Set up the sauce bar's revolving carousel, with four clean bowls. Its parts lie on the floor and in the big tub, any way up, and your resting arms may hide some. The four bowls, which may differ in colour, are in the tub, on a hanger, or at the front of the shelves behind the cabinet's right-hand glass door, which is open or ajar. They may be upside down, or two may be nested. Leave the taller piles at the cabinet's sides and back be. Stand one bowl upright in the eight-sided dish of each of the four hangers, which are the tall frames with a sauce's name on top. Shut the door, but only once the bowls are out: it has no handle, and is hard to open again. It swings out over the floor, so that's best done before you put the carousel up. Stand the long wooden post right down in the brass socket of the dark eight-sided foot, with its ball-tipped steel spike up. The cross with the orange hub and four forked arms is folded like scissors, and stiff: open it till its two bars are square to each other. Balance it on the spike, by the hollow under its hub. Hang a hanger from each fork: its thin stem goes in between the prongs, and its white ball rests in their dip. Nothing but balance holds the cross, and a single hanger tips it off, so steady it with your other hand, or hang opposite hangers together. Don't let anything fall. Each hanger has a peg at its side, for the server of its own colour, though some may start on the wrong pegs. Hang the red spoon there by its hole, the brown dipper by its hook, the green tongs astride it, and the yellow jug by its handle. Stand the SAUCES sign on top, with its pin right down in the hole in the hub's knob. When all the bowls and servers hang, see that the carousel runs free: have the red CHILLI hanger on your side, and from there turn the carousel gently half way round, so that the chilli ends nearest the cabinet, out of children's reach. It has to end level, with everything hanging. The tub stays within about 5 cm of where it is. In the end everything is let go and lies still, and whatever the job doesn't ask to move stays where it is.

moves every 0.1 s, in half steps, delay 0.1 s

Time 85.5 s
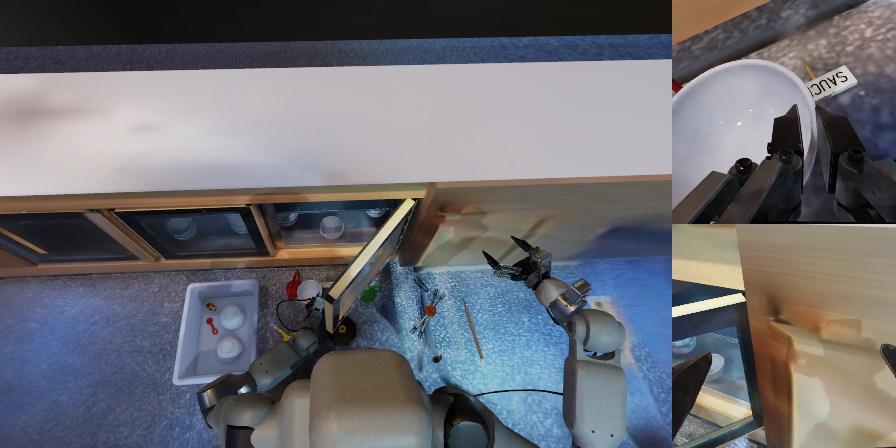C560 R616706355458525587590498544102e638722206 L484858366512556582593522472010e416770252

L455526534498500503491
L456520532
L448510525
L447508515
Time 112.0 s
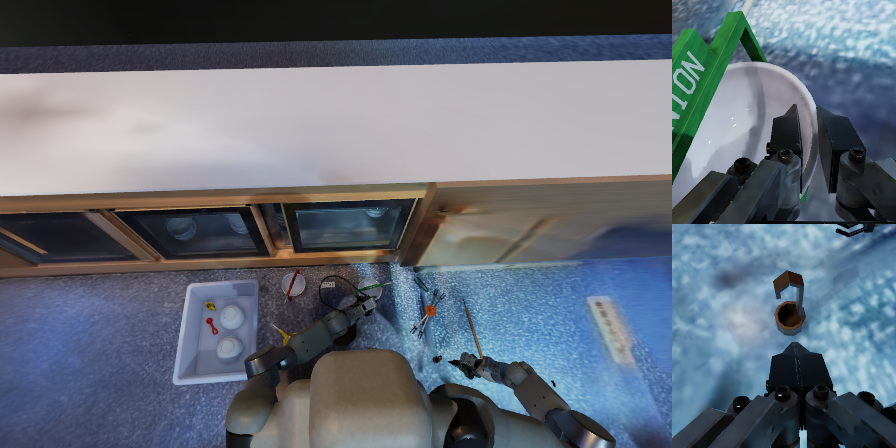C560 R620863292448581525545501589000e645725229 L551866362564556553548525416011e445774273

R502500501500500500531 L499500502500500500512
R502502501500500500512 L507494500
L509492501
L512490500
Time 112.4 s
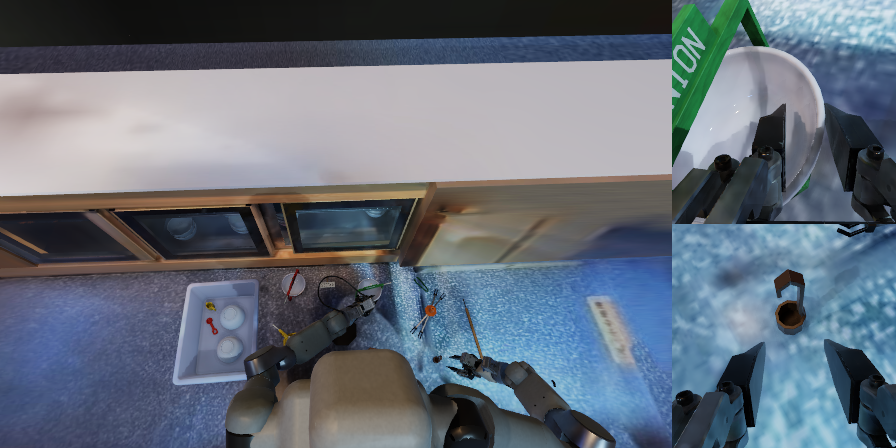C560 R620863292448581525544500590039e645725229 L549868362563557553548525416023e444774273

L512490500
L512490500
L512490500
L512490500
R498502503500486500500 L506472494
R496502507500472500500 L500452488
R485520521502480501500 L495444485
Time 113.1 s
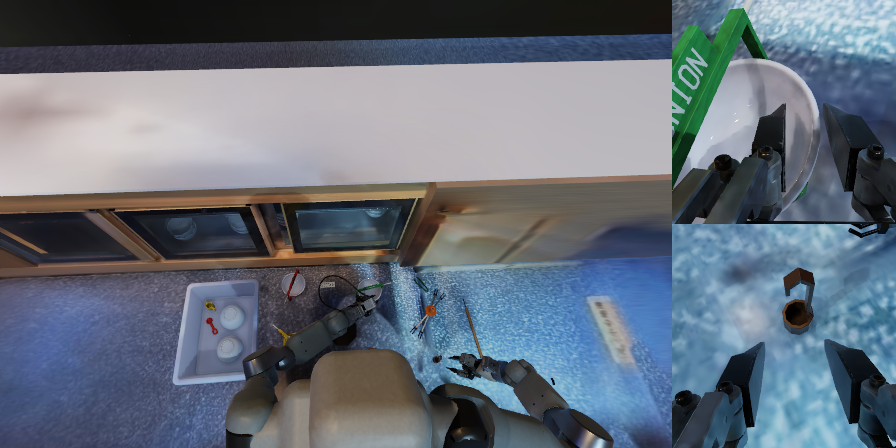C560 R619864292446581520537501593039e644727230 L550865361563557553548525416023e443774272

R476536521502490501500 L495448485
R476532509 L501462491
R485524510 L500482496
R486524508 L498496499
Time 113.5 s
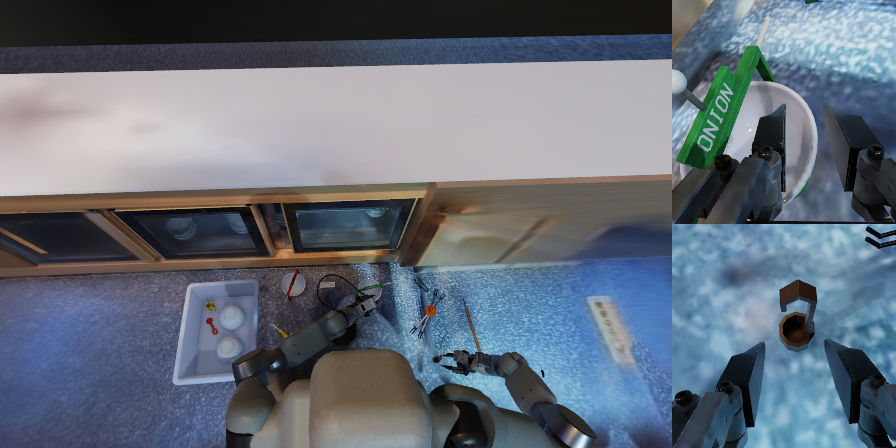C560 R615869294444581517529501596039e641735232 L549856359564556553548525416023e436773271

R483522506 L496502500
R490518506 L496502500
R494516506 L496502500
R494514503 L496502500e495494509
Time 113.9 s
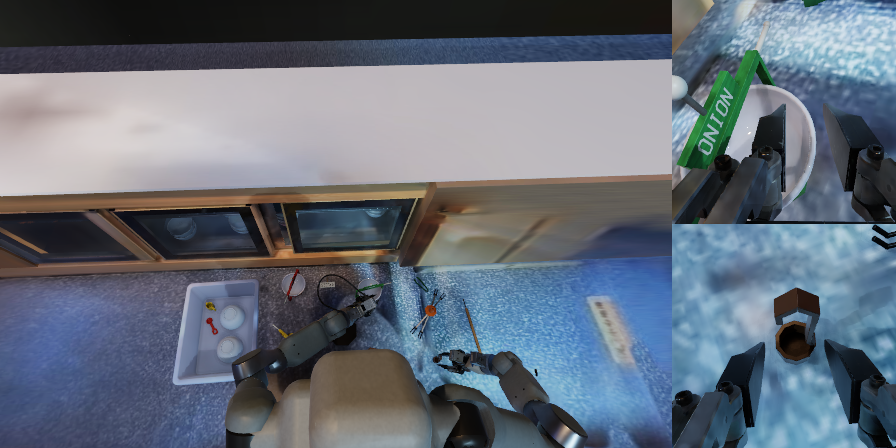C560 R612873295444581517529501596039e638739232 L549856358564556553548525416023e436773271

R492512502 L496502502e494494510
R494512503 L499498502
R494514503 L498498503
R496510502
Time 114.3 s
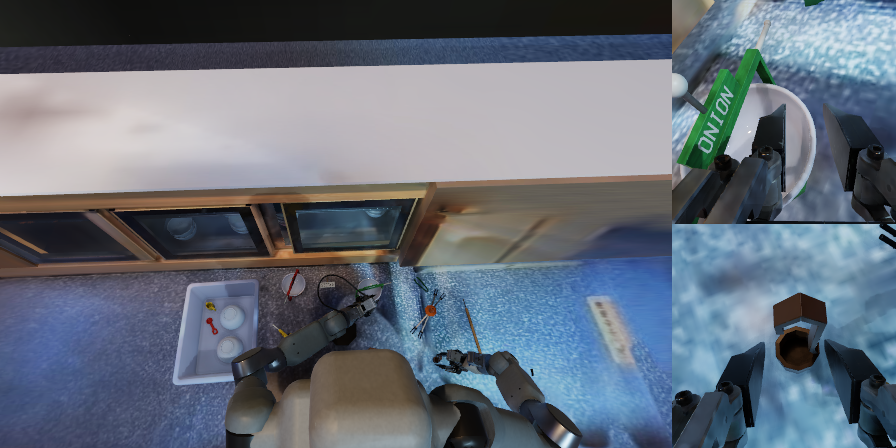C560 R611876296444581517529501596039e637742233 L549856358564556553548525416023e435773272

R499504502
hold
hold
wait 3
R502500501500498500461
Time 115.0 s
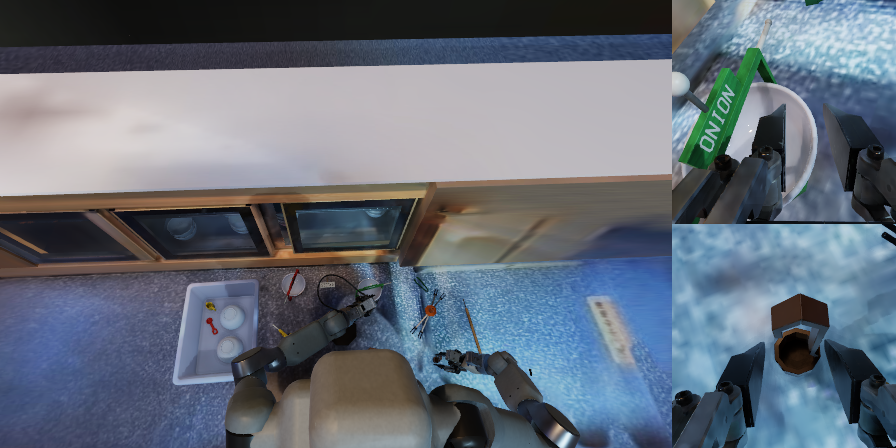C560 R610877296444581517530501596039e636743233 L549856359564556553548525416023e435773272

R502500501500498500461
R498500499500500500473
R497500498500500500475
R497500498500500500475
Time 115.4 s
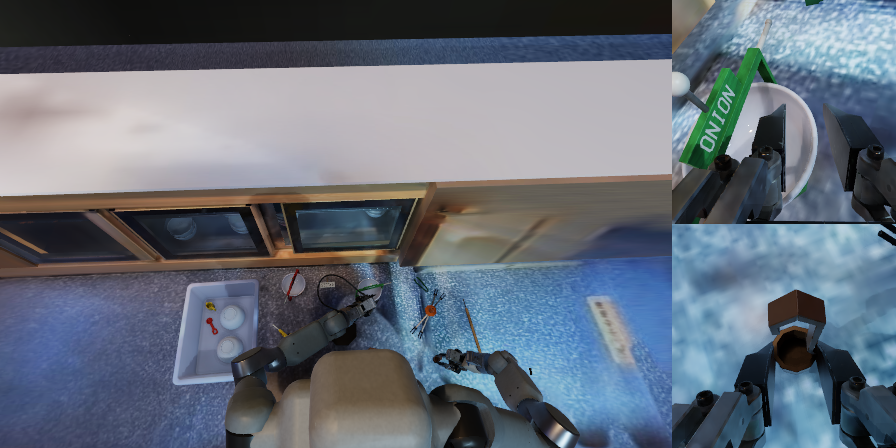C560 R611877297444581517529500596025e636743233 L549856359564556553548525416023e435773272

R498500496500500500475
R499500495
R500500496
hold
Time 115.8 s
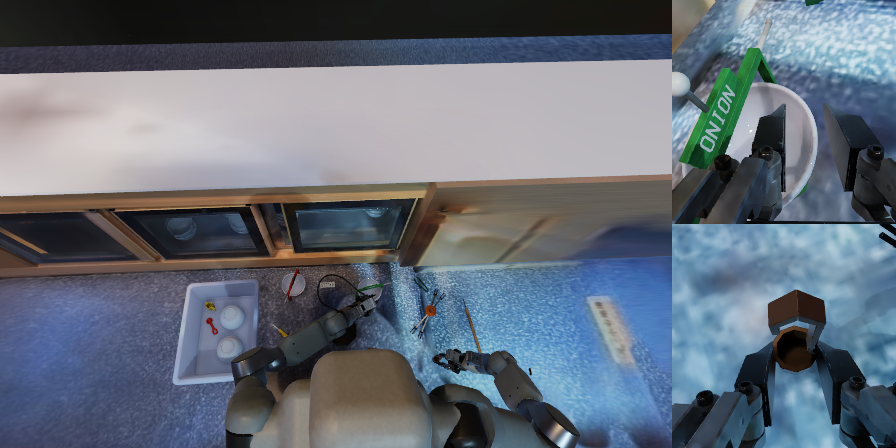C560 R610877297444581517529500596025e637742233 L549856359564556553548525416023e435773271

hold
R499482497 L492498490499492497540
R501464498 L483494481498484496540
R490456501 L475492464495472493540
R476456498500496500490 L469484461493464489533
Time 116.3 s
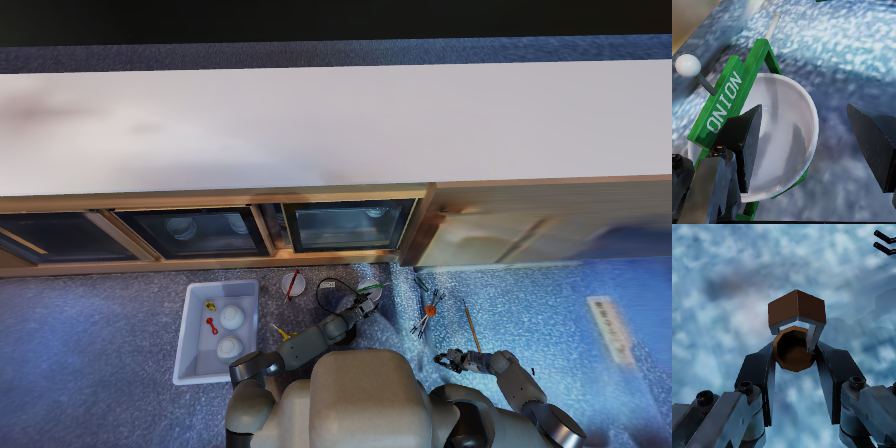C560 R611873296444581517530500595025e638739232 L546855357559555558556524421059e434774267

R445468491499494502490 L461490475491462488521
R427480490500492500490 L453492498490462489510
R398484484502490501490 L434498522489456491500
R385482484502490501490 L428500532487452490500
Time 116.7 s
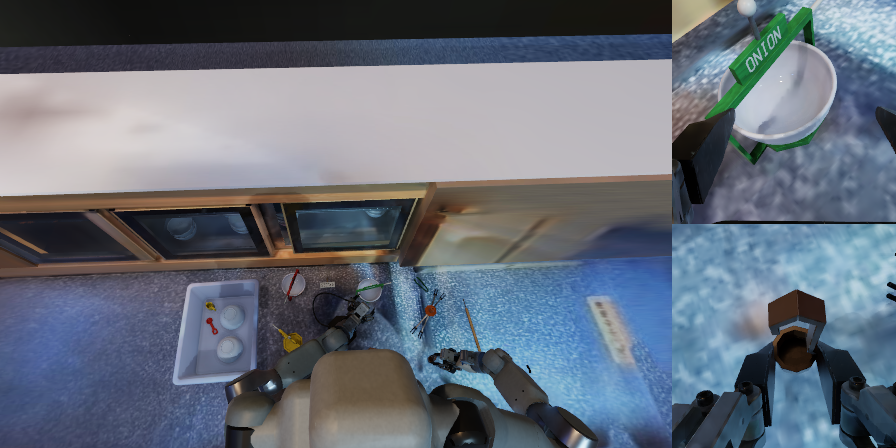C560 R600868295445582515526500597025e641734230 L536853355545556570577515439085e433777255

R388482486501490503490 L420510525484452491500
R399484487501492503490 L414516517483452493500
R427488490 L408524502482454494500
R446490489501496503490 L410528496480454495500
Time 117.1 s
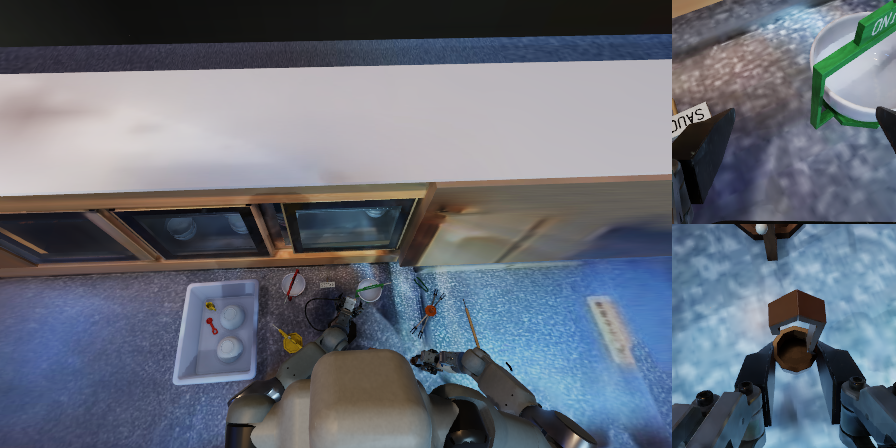C560 R581865293444582512521500598025e640734228 L518856360522562575595505468085e438779247

R475496492 L414532508480458495500
R489498496 L425528526481464496500
R498500496 L427528541484470500500e519502534
R498500496 L436524550487474499500e514498552
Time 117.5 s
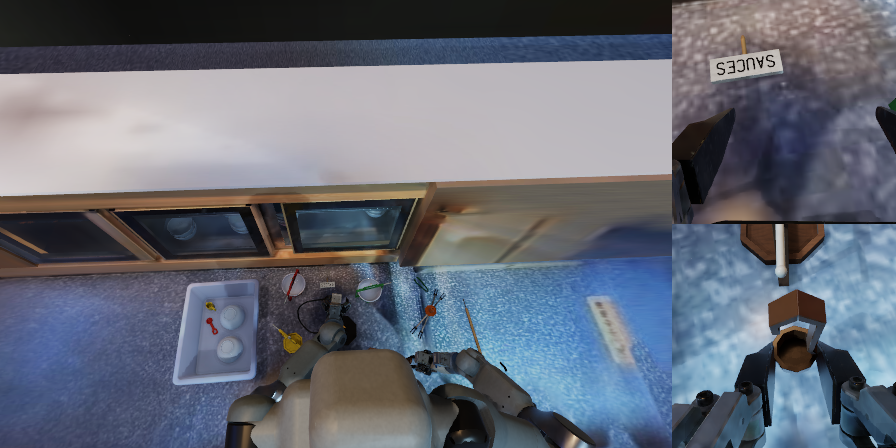C560 R576864292443582512519499598025e640735227 L502862362503572569600500495085e443780244

L453516544491482499500
L468514530493486500500
L486512513496492500500
L498504503e496498514
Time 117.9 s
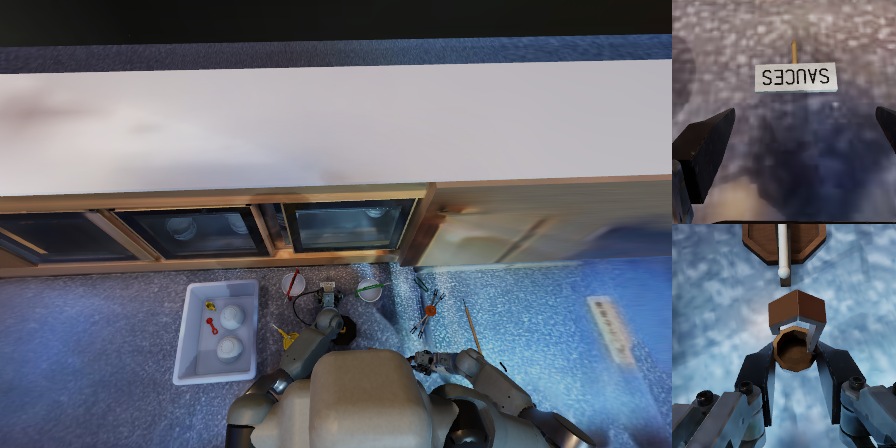C560 R576864292443582512519500598025e640735227 L493865370495576565600500507085e445780251

L501504498e492498509
hold
hold
hold
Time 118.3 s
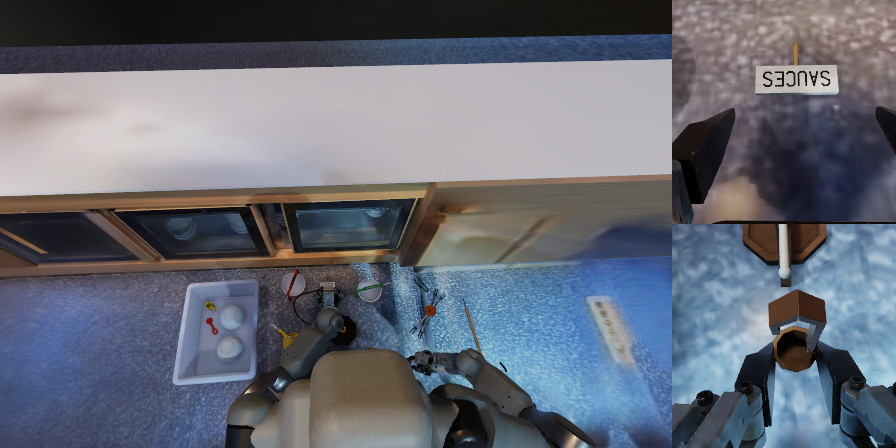C560 R576864292443582512519500598025e640735227 L493865370495576564600500508085e444780252

hold
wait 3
R481516501498502499490
R462534501498504496490
R458522505
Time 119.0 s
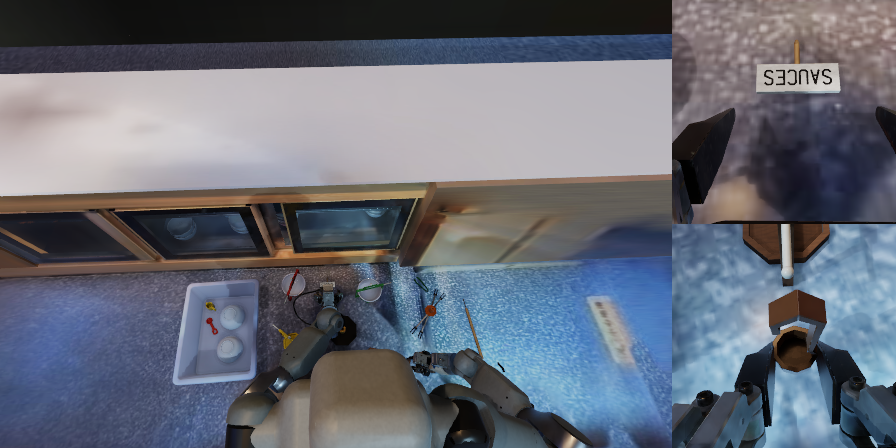C560 R574867291444582511520500598025e638737226 L493865370495577564600500508085e444780252

R469504510
R473498514
R470498512
R473500510
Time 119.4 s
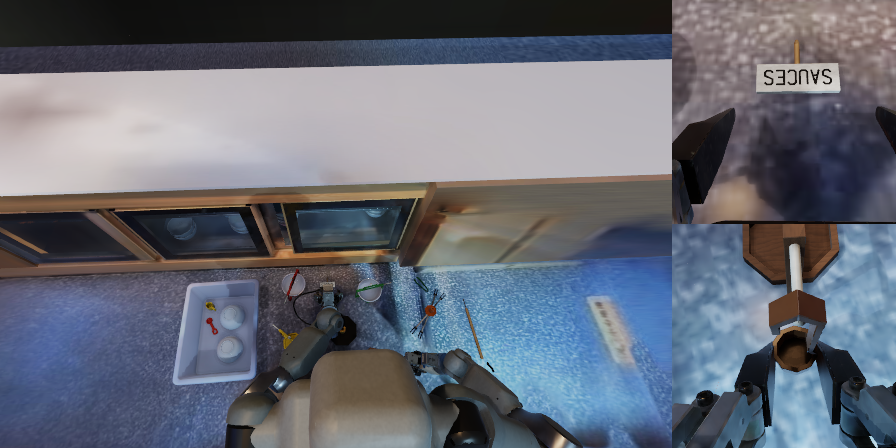C560 R567869292445583511521501598025e635742226 L493865370495577564600500508085e444780252

R478504506
R486504504
R495508504
R502512504
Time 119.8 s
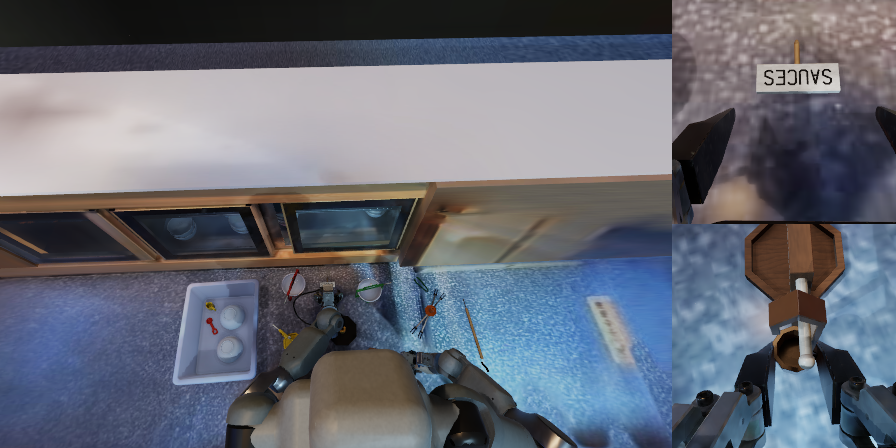C560 R563869292445583511521501598025e634744226 L493865370495577564600500508085e444780252

R502514501
R501514503
R500514507
R502514508
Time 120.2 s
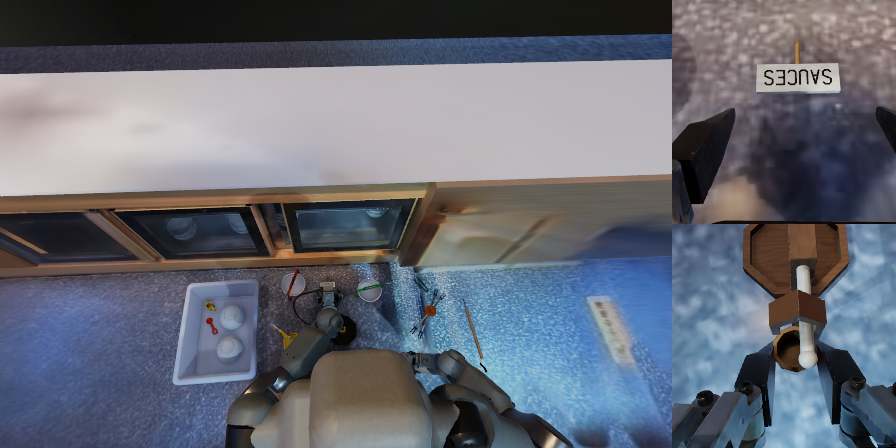C560 R563872292445583511521501598025e632746226 L493865370495577564600500508085e444780252

R503508506
R502502504
hold
hold
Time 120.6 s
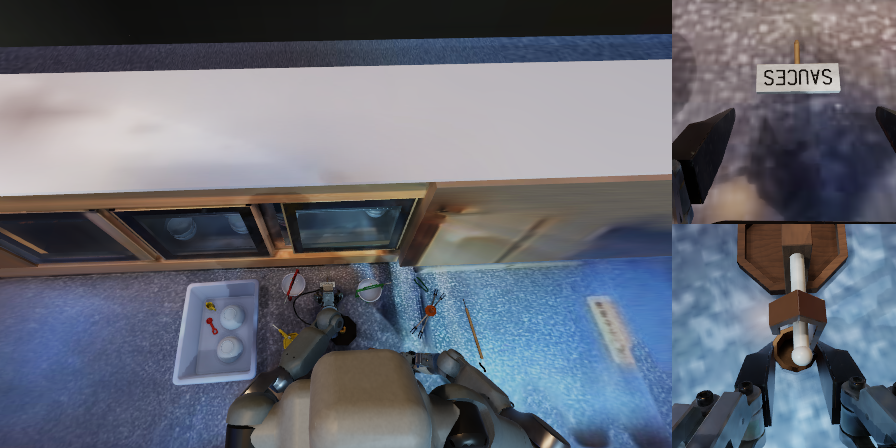C560 R563874293445583512521500598025e632747226 L493865370495577564600500508085e444780252

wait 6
R500500500500500500514
R500500500500500500514
R500500500500500500512
hold
hold
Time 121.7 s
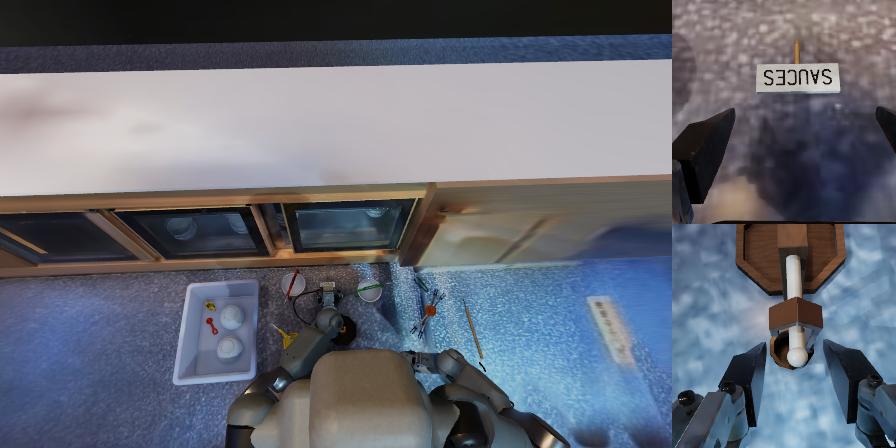C560 R563874293445583512521500598038e632747226 L493865370495577564600500508085e445780253

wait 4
R514478496 L497520517
R526462495 L494538534
R524470495 L491532527
R515472495 L492522518
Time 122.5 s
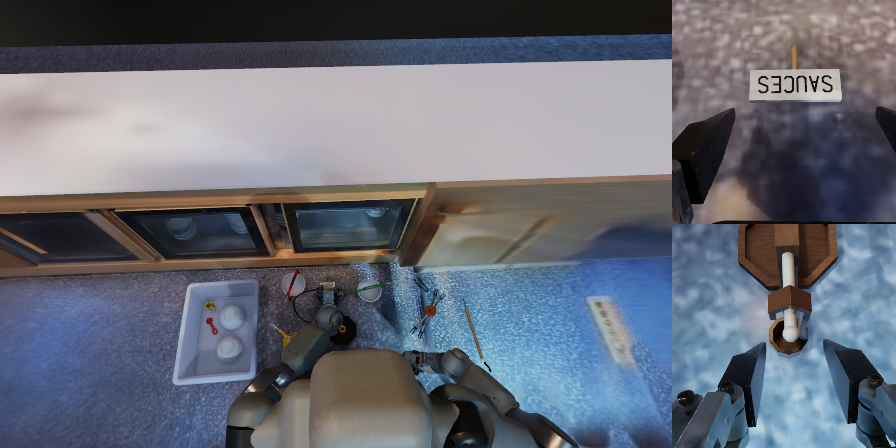C560 R567869293445583512521500598038e635743226 L493870374495576564600499508085e446780256

R514470492 L496518514e493492535
R519472495 L495516516e489490538
R512478495 L489510515
R505488499 L491514511
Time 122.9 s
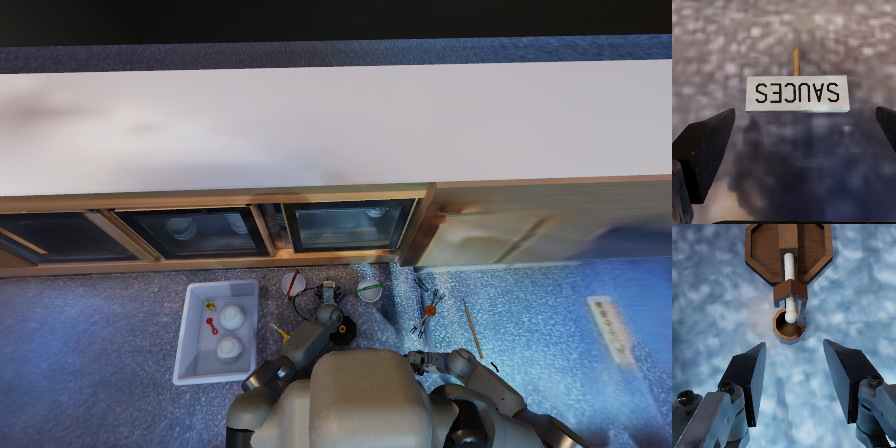C560 R570864292445583511521500598038e638738225 L493873377495576564600499508085e446778262

L496514511
L498512511
L498510511e497492526
L497512510e495490529
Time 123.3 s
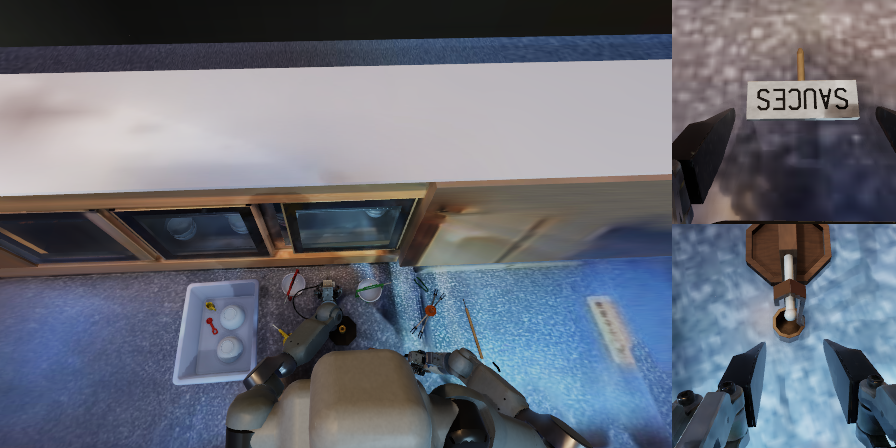C560 R570863292445583511521500598038e638737225 L493876378495577564600499508085e447778264

L492510514
L490508508
L496504502
hold
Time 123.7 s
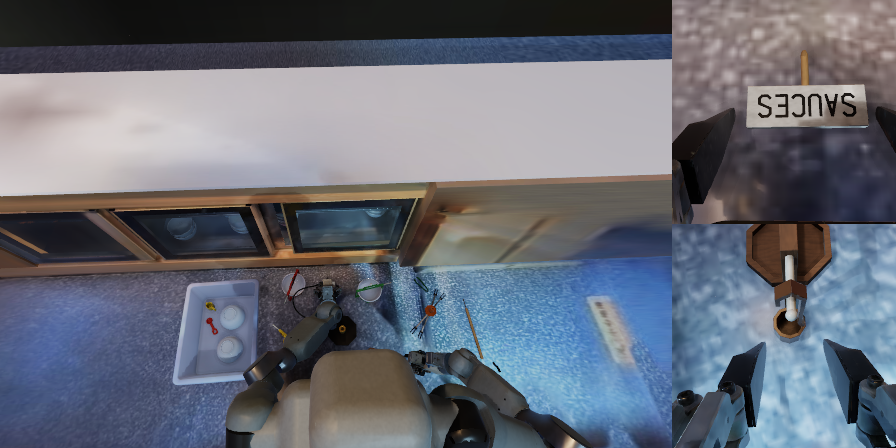C560 R570863292445583512521500598038e638737225 L492878380495577564600500508085e447777268

hold
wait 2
L499500502500500500460
L500500500499500502460
L500500500499500502460
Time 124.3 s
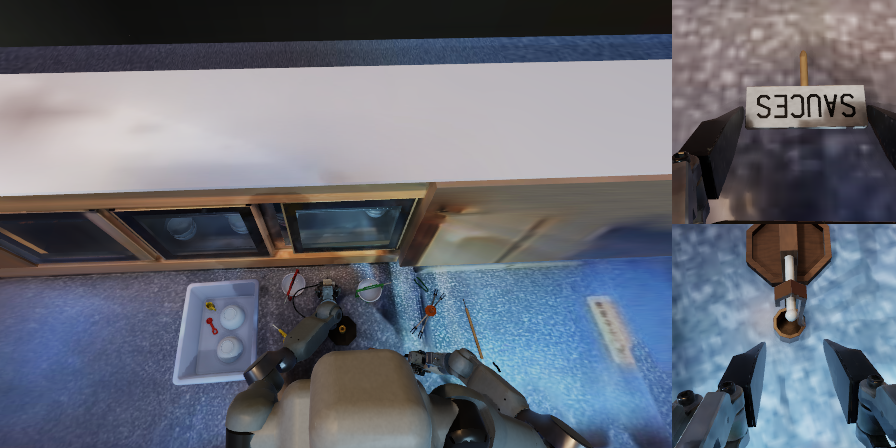C560 R570863292445583512521500598038e638737225 L492878380495577564600500508073e447777268

L502500501500500500460
L498500499500500500460
L498500499500500500460
hold
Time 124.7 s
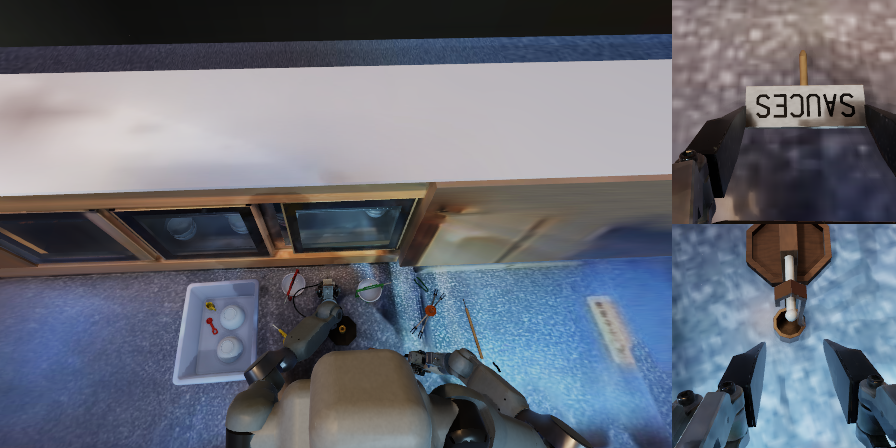C560 R570863292445583512521500598038e639736225 L492877380495577564600500508071e447776268

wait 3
R502492504505494496505 L498482499
R505484507510486494505 L498464499
R507470516517476491500 L508454491501504498490
R508460521521470487500 L518456481501506498490
R507452527525464485500 L533476452500512500490
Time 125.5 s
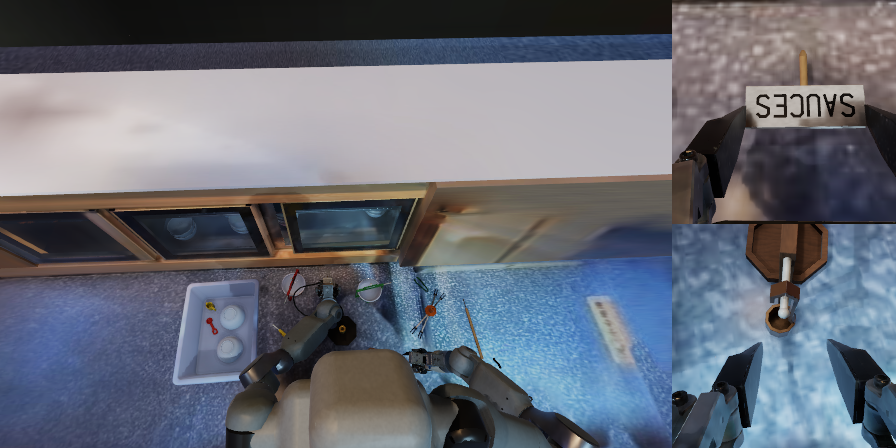C560 R572859294448585512508490599042e641732227 L492871379496577564600500506071e443777266

R507448527528460484500 L548488433500518500490e465500473
R511452537528458484500 L560500410500524500490e462500466
R515458541526458483500 L567498405500528500490
R521468559529460482500 L580498403498532499490
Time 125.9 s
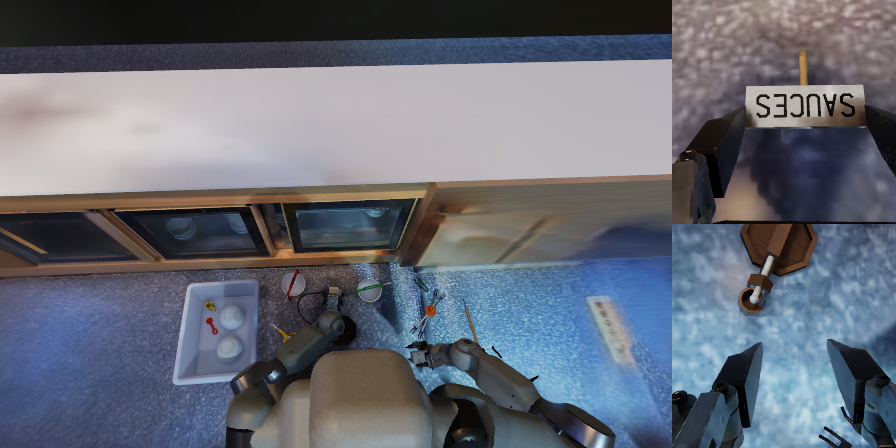C560 R576850301455588515477472593042e646724232 L502869365504576564600501493071e437777260

R527476569528460484500 L583496410498534499490
R536486581528460484500 L587496419501536498490
R547496594529462482500 L590498425500538500490
R548500600529464482500 L591498431500540500490
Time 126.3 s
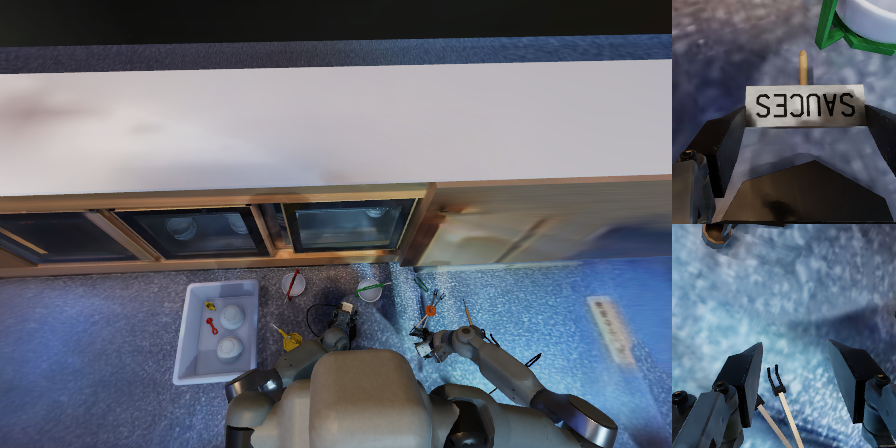C560 R582846315461590521447459574042e646723237 L519868348520577561595500469071e433776256

R546500599529462482500 L595494440500540500490
R547500602529462482500 L593496448502540501490
R547500602528462484500 L598494451501540498490
R548500600528462484500 L592496473500540500490
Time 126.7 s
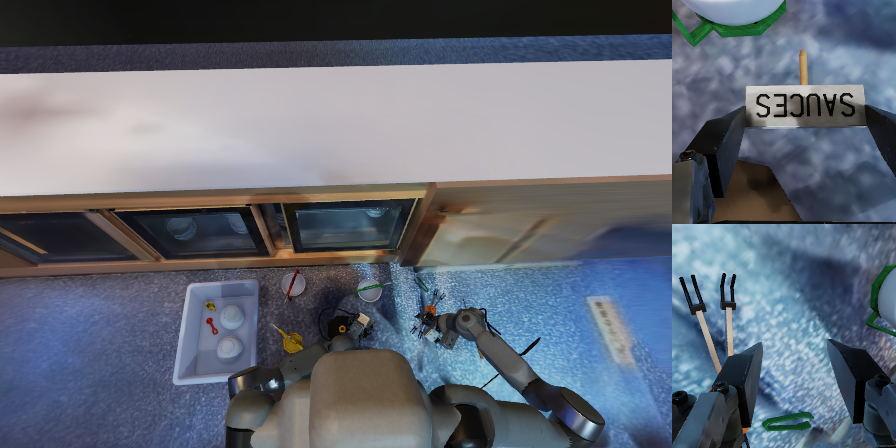C560 R591845335465589530423455545042e644729241 L538867335537577552582500443071e434776261

R552502602529462482500 L585498497501540503490
R549504598527464481500 L576496524503536502490
R547504594526464483500e493506559 L569500533502532501490
R539512583528462484500e493502559 L545516531502524501490
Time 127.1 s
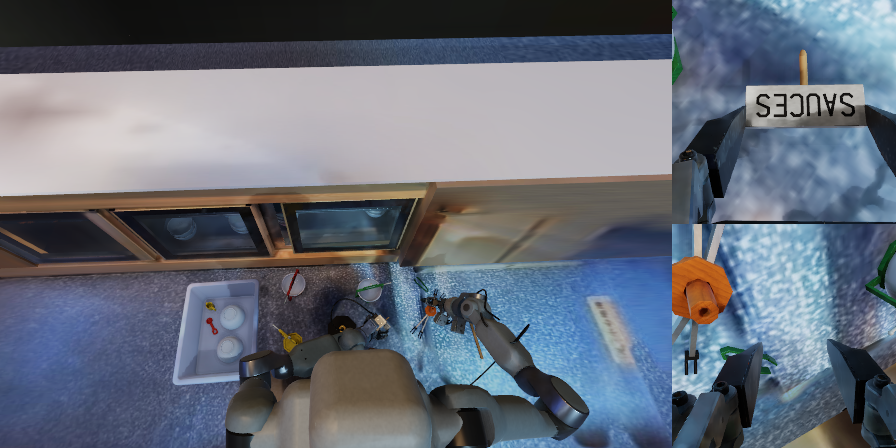C560 R600845354466586538409460510042e641735249 L557867333551576540563499422071e440774272

R543522574527462481500 L529528526503516502490
R532540556527464481500 L507548511501508505490
R526546547527464481500 L500552504
R522558534524462482500 L496546502
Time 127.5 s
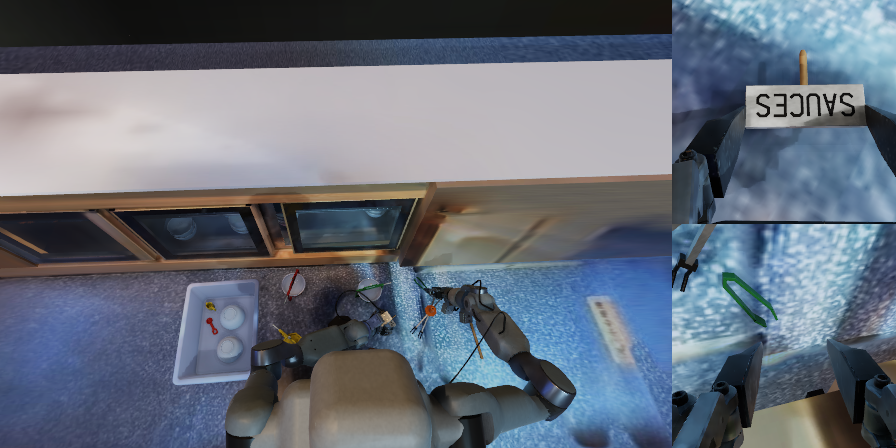C560 R606850368465581546407474475042e639738258 L563872337554576535554500416071e448772279

R521558531526462483500 L495538501
R520556525523468484500 L497520498
R518552520520472486500 L497508498
R513536517515480490500
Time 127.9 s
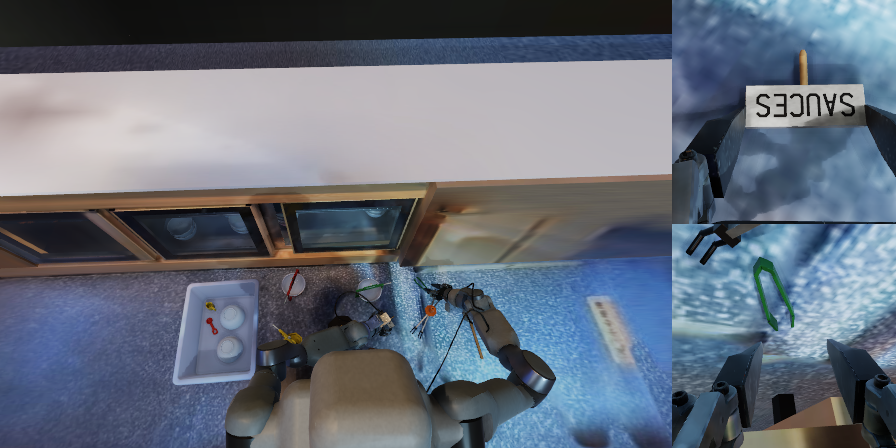C560 R609861374461576551415492448042e633744265 L562878337553577535555500416071e451773279

R515526511510486492500
R509512508505494496500
R504504505
hold
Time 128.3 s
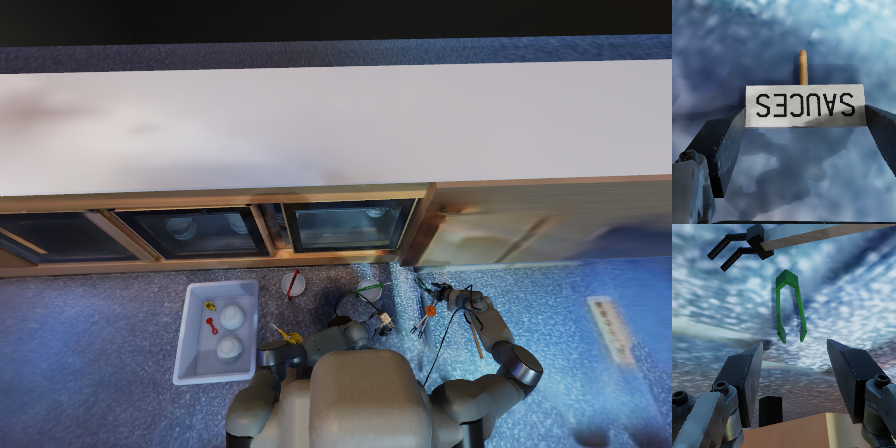C560 R611865375460575552420499440042e629748269 L562878337553577535554501416071e451773279

R498500503
R498500503
R498500503
R498500503
R498500503
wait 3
L500502500500500500514
